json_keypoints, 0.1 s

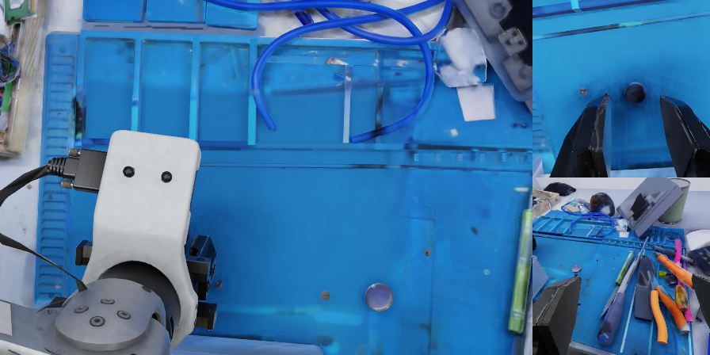R 168 -209 134, 92 27 -28, 26 -96 -4, 80. L 313 75 22, 27 -4 -96, -11 -99 1, 34. Camera 352 4 497, 1 2 -100, 3 -100 -2
{"right": {"points": [57.1, -241.1, 167.7, 154.5, -161.1, 136.1, 180.9, -257.2, 131.8]}, "left": {"points": [281.4, 79.5, 137.2, 310.3, 48.3, 21.8, 316.1, 101.7, 21.3]}}

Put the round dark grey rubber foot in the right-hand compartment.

{"left": {"points": [281.5, 81.2, 133.4, 310.5, 50.7, 18.0, 316.0, 103.3, 17.6]}}
